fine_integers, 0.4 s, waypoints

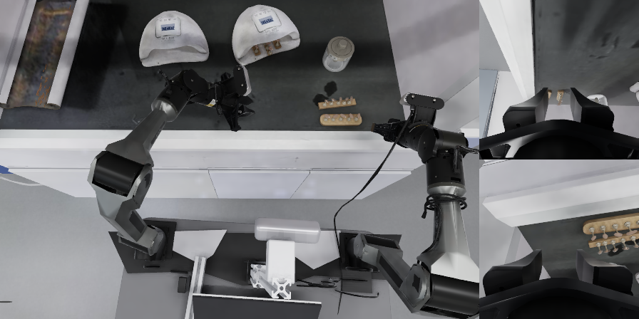R 292 -342 128, 52 -8 -85, 16 99 0, 39. L 363 38 83, 16 -68 -72, 98 22 1, 30. Camera -44 40 852, 31 2 -95, 5 -100 0
29233,-34154,12803,2048,25760,-543,3908,36289,3822,8312,15433,19207,-6078,2960

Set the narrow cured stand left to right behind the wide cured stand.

29252,-34168,12809,2046,25754,-542,3909,36202,3811,8106,15443,19268,-6196,2938
